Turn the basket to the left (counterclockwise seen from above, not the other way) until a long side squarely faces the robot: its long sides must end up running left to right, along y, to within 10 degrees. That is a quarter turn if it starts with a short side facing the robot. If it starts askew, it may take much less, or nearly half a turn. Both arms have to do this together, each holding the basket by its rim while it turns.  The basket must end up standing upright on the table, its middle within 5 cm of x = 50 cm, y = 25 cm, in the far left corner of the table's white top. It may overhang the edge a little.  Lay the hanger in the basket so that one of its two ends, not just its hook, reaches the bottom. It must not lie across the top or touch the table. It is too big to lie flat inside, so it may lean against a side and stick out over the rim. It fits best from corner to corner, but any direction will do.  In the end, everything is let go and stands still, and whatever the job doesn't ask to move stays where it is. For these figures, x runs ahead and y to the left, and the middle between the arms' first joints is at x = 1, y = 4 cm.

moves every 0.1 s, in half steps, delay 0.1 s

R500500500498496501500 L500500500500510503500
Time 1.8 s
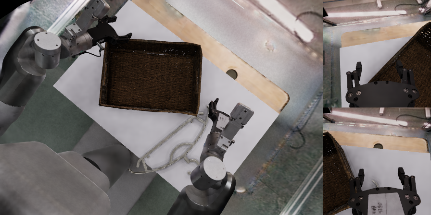C584 R553680267539560570587501450070e496669154 L470678334561559553566499425070e372669256

R498500501496490501500 L502500499498520507500
R493500501493478501500 L498500504498542517500
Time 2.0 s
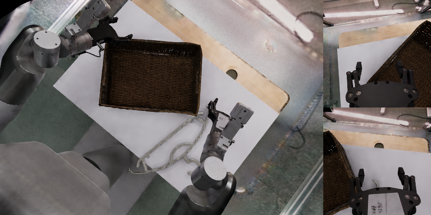C584 R552680267537561571588501453070e498668153 L471678333564560547560498420070e369667261

R486500501488470501500 L501500504499560521500
R479502499486466501500 L498502514505570529500
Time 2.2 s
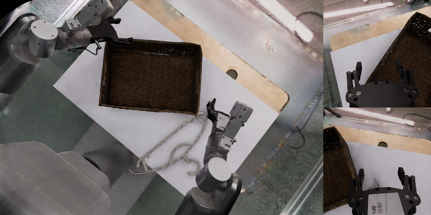C584 R550681267528564572593501463070e504666151 L472678331569565531541500409070e363658274

R470502500487462500500e597438465 L504504512507576532500e464338667
R462504499486462498500e597430468 L505504516513578533500e506354639
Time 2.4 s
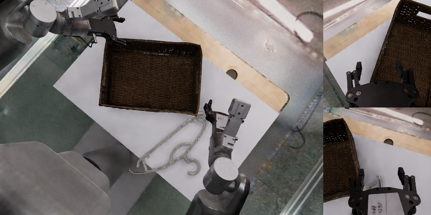C584 R546681267517567573597501476070e513660148 L474679330569572511512503401070e359645289

R459506499484462495500 L505502519516578531500
R450504504486462495500 L515500513518578527500
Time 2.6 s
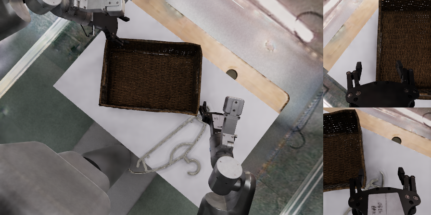C584 R541681267508571570600499490070e521654146 L474680330561579495482508402070e362634301

R447502503486462495500 L521498511518578524500
R441502502486462495500e563440512 L528498506522578521500
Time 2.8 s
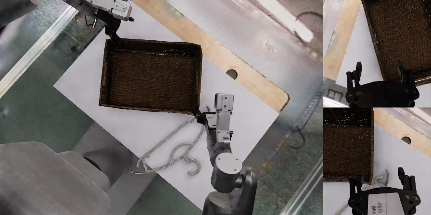C584 R535682268498574567600498504070e528648147 L475681331550585484453511412070e371629307

R440502504487462493500e559442520 L532498506522580518500
R437504503488462491500 L534500502522580516500e596430539
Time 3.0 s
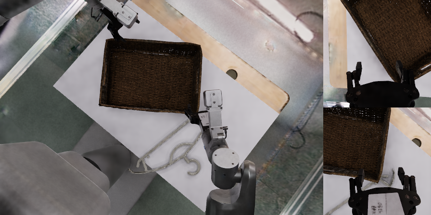C584 R528682268491577563598497518070e533643149 L478681331539589477429513431070e381624312

R434502506489462493500 L535500506525578513500e593408535
R428500505489462493500 L530500510531578511500
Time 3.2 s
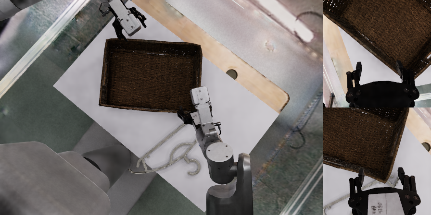C584 R521683268484580558595496532070e537640152 L482682330528593475411515456070e390617315

R426500506488462491500 L532500508532580508500
R419502507490460490500e532472561 L534504502529580505500
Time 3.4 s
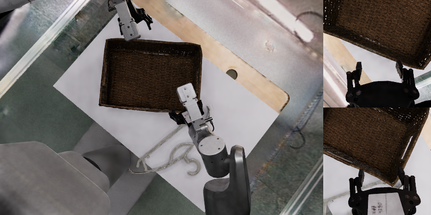C584 R514684268479583551590495544070e541638157 L485682331519596478402516486070e399611316

R416500509491460492500e530472568 L538504503530580502500
R416500506491458489500 L543504497526580498500e561468494
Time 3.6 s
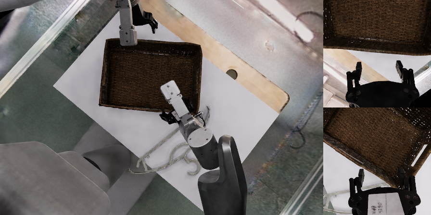C584 R505684268474585545582495557070e543635164 L488683331512598485403515517070e406608316

R414502506491458489500 L546504495525580493500e552464492
R409504507491460489500 L541504501527582492500
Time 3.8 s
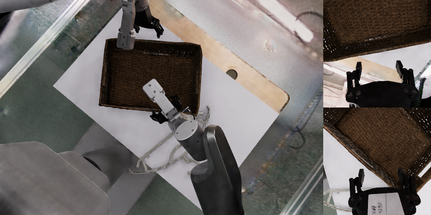C584 R496684269471588538572494569070e545633172 L493683331511599490413515547070e411606315

R408504508491460489500 L545504496524580492500
R401506509493458488500 L550506489519580488500
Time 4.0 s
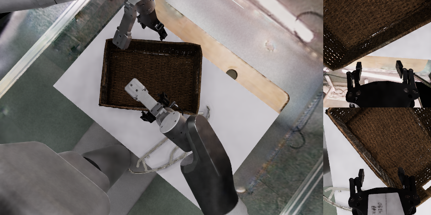C584 R486685269470590531561494579070e545632181 L497684331512599497431511572070e415605314

R401508509493456485500 L555508486516580485500
R397510504492456486500e477464621 L557512482512580483500
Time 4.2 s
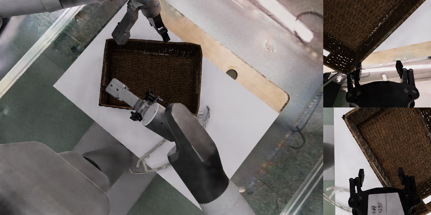C584 R476686270470592524548493587070e544630193 L503684330517598498451510587070e417606313

R399512507493458485500 L556512487516592485500e542446485
R412516507496464488500 L555518483515594486500e549442482
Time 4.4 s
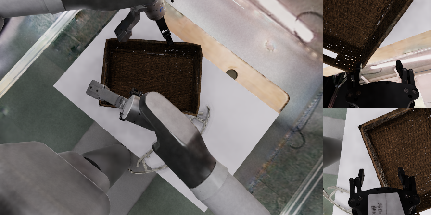C584 R466687270471594517535494594070e541627204 L508685330523597499467509594070e419604313

R424520506497470490500 L551524484516596488500e557448476
R454522503497482492500 L531528484511582494500e548464478
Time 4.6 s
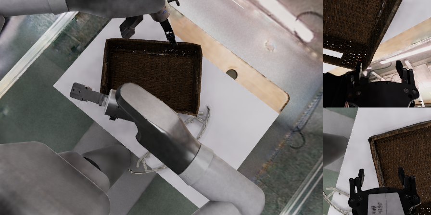C584 R458689271473595513524494597070e537625213 L514686329529596498486507599070e422601311

R474520500499490496500 L509530488508560501500e539480482
R493514501 L496520498505528504500
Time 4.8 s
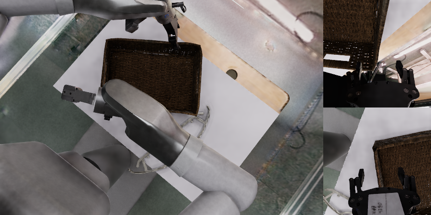C584 R455691271474596512520494598070e535625216 L516689327528596494510504599070e426599310

R496506501e499492506 L498506504502506503500
Re501490504
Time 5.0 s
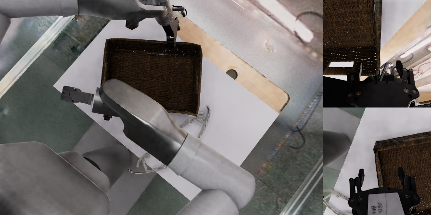C584 R454692271474596511520494598070e535625217 L515690328527596494512503599070e427599309

hold
hold
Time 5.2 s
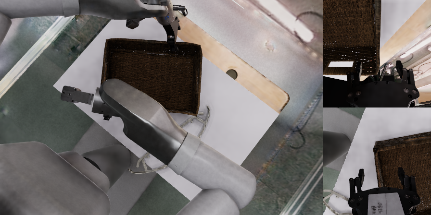C584 R455692271474596511520494598070e535624217 L515690328527596494512503599070e428599309

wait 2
R502514499500500500491 L499514498500500500491
R500528497500500500491 L500528497500500500491
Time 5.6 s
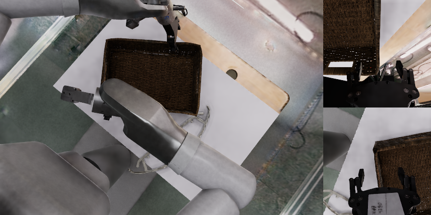C584 R454692271474596512519493598068e534625217 L516690328527596494512503599068e428599309

R501546494500500500481 L499548496500500500481
R502554493498500501486 L499556493500500500486
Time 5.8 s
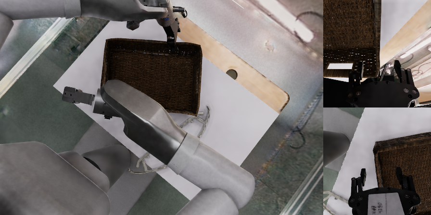C584 R454696271474596512519493598058e534627216 L516694327527596494512503599058e428601309

R502546493497500500478 L496548495500500500477
R502536496499500498484 L498538497500500500484
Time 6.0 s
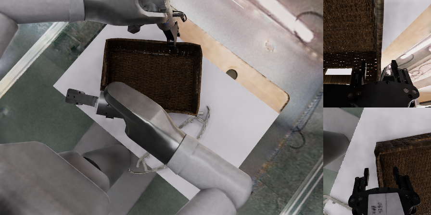C584 R455702270474596511519494598045e534629215 L516699327527596494513503599046e429604308

R499520498500500500460 L498520501500500500460
R500510497500500500463 L499510498500500500462
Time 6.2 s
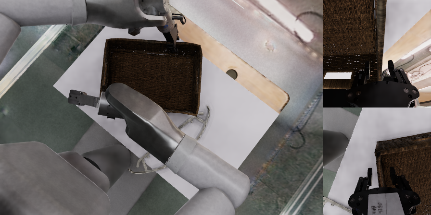C584 R455704270474596511519494598024e533630215 L515702327527596494513503599026e429605308

R500502500500500500476e502490503 L500504500500500500474
R501500502500502500492e502490503 L500502497498500501493
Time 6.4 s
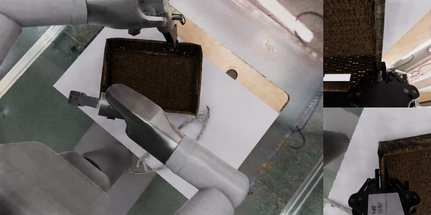C584 R454704270474596511519494598008e533629215 L515702327527596495512502599008e429606308

R504500502500500500492 L500502497498500501493
R503500500500500500492 L499502496500500500493
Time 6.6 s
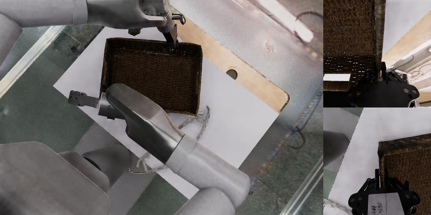C584 R454704270474596511519494598008e533629216 L516702327527596494512502599008e429606308

L499502496
hold
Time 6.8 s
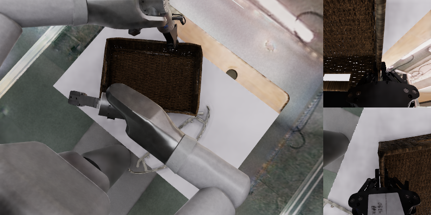C584 R454704270474596511519494598008e533629215 L516702327528596495512502599008e429606308

hold
hold
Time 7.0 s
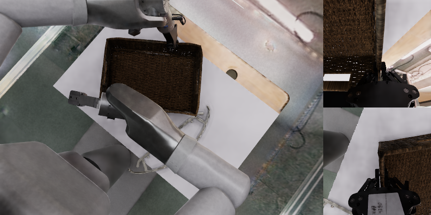C584 R454704270474596511519494598008e533629215 L516702327528596495512502599008e429606308

R503490500 L499490498
R503478500 L497480500
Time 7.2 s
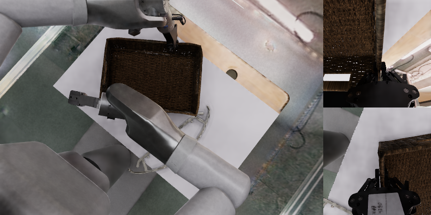C584 R454704270474596511519494598008e534628216 L515702327527596494512502599008e429605308

R514452495502490499493 L489452511500490500493
R524432489502482499492 L482428526500480500493
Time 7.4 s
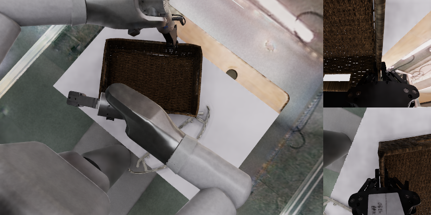C584 R454700268473596509516495599008e535625215 L514699327527596494510503599008e427603309

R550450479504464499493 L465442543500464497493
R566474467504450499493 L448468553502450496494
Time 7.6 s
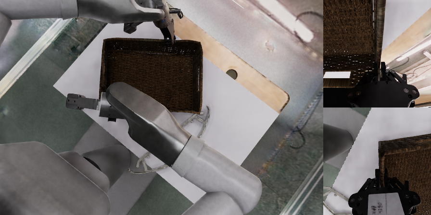C584 R458694266471596507504494600000e539618213 L511692331528596498498503600000e422602312

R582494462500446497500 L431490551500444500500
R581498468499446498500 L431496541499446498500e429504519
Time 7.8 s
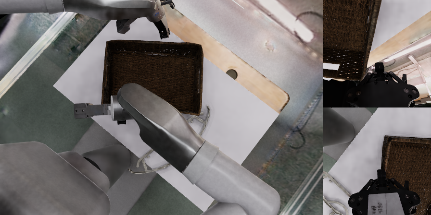C584 R466693262471596502483493598000e543612210 L504691336527596504477502597000e414603314

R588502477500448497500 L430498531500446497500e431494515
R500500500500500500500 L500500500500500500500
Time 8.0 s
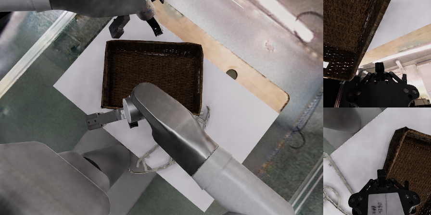C584 R474693259471596496464493593000e545609207 L497692339527596509458504591000e409603316

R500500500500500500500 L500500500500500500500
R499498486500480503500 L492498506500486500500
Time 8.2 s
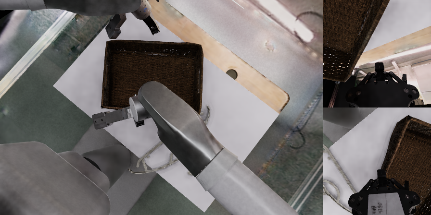C584 R472693260471596497466493594000e545608206 L499691336527596506462505592000e407603316

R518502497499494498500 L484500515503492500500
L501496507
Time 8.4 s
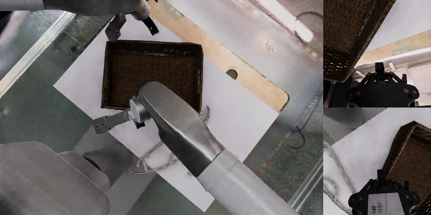C584 R475693260472596496464493593000e545608206 L497692338526596508458504591000e407604316

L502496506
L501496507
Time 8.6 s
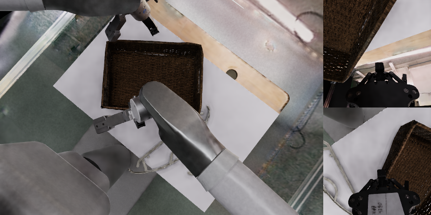C584 R475693260472596496465493593000e545608206 L497692338526596508459504591000e407604316

L501496507
L502496506
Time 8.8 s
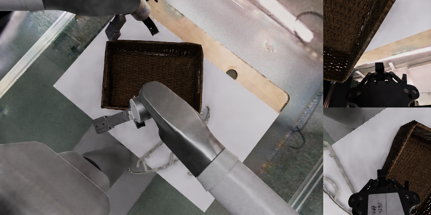C584 R475693260472596496464493593000e545608206 L497692338526596508458504591000e407604316

L501496504
L500498503
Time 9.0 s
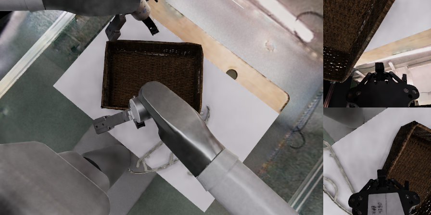C584 R475693260472596496464494593000e545608206 L497692338526596508458504591000e407604316

hold
hold
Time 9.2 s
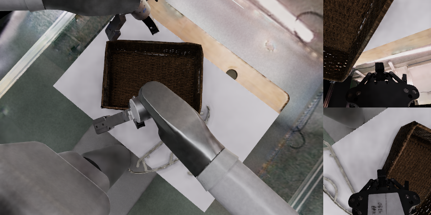C584 R475693259472596496464494593000e545608206 L497692338527596509458503591000e407603316

hold
R498500501501510502535 L500500500499502498500
R498500504501522502535 L502498499499506498500
R489496511499548506527 L506496498499514498500
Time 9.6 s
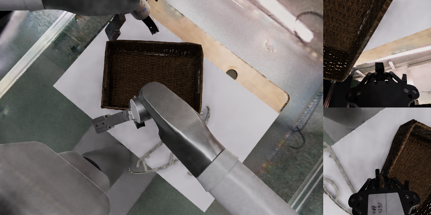C584 R475693260471596498471493596027e546609205 L498691338528596508460504592000e407603316

R482492522499568508508 L509494495499520498500
R471490535499580508500 L517492492500522500514e524470494
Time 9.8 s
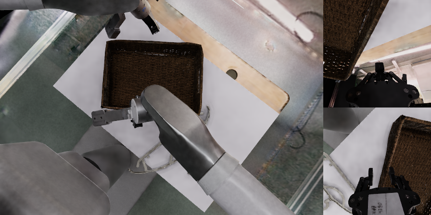C584 R474692263469595505497493600034e546612203 L499691338529595506467505594000e408602316

R463488547497586510500 L521490488503524500507e531464494
R453488557499588511512 L527486492510526500520
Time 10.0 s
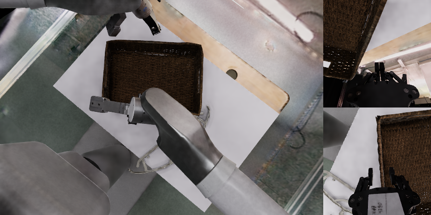C584 R471691268471595515530494595034e544620202 L501689337530595503475504597008e410599315

R445488563498588514512 L529486488510524500515
R432486565498586517520 L534486479508522501536
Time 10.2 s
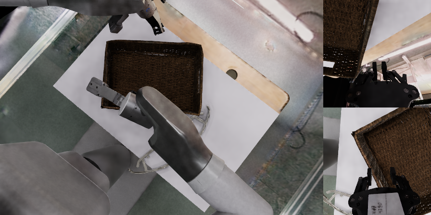C584 R465690273470593522553497585044e541627204 L504688336530595504484501599019e413597315

R446486590497606510513e442512585 L537486476510522500527
R441492606493628508518e419514608 L540490474511522501538
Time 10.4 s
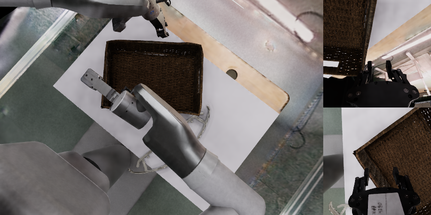C584 R461689278469591529564498577056e539628207 L508686334531595506491497600042e416596314

R435500619489648509512e391516630 L541494471511522504525e548476481
R445518608479652506509e374516635 L536504472508518504518e550482479
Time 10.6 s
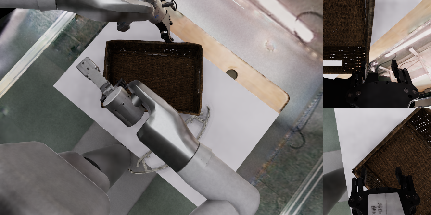C584 R454685288468586539577500564067e535629212 L512686330530595507499493600064e420594312

R457538591471652502500e362516632 L527512479506516505506
R478556550465624497500e380506610 L513522487504510505500
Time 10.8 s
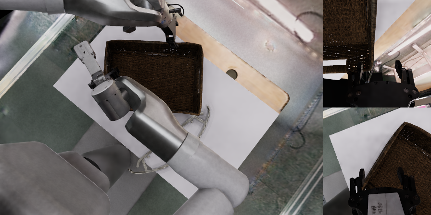C584 R449685299475584548592506538069e528630220 L515686328530595508504491599068e424593310

R490564513467590493500e406498581 L507526492
R494540495481542492500e449496542 L500520497
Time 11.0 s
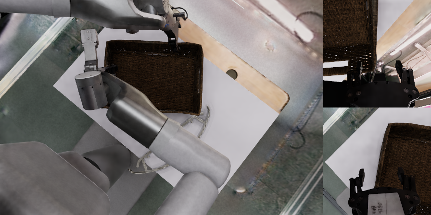C584 R448691300492590542600508503069e520631227 L516689328529595508506490599069e426594310

R497510500495508496500 L499508498
R504500502
